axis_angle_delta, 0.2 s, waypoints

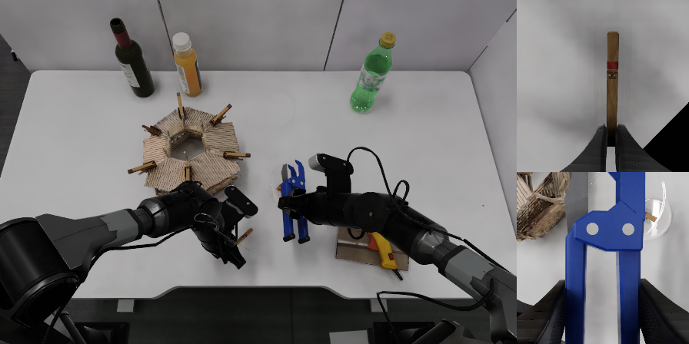R 258 -80 137, 34 52 -79, 3 -84 -54, 47. L 186 58 55, -10 -14 -98, -72 -67 17, 6. Camera -5 -8 859, 42 0 -91, 1 -100 0

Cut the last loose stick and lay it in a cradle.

right position: 0.0 0.0 0.0; rotation: 0.95 -0.31 -0.06 0.1; gripper: 4.6
left position: 1.5 -2.4 3.2; rotation: -0.36 0.38 0.85 21.3; gripper: 0.0
